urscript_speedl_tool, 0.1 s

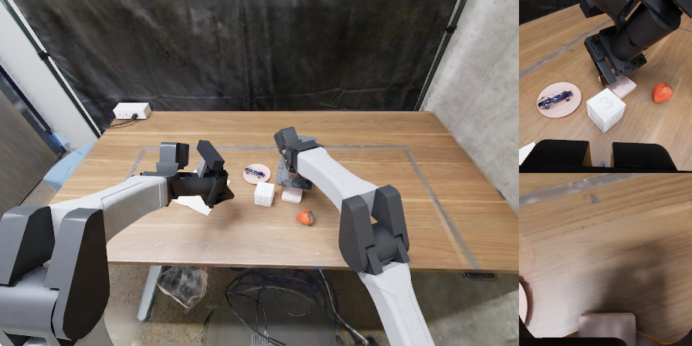R 103 623 519, 16 83 54, 96 0 -29, 59. L -92 542 419, 75 51 43, 52 -5 -85, 0. Camera 637, -1 73 68, 100 2 0

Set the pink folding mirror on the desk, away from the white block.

speedl(in_tool([0.048, 0.049, -0.082, -0.02, -0.05, -0.05]), a=5) # right
rq_move(83) # right
speedl(in_tool([0.000, 0.000, 0.000, 0.00, 0.00, 0.00]), a=5) # left
rq_move(255) # left
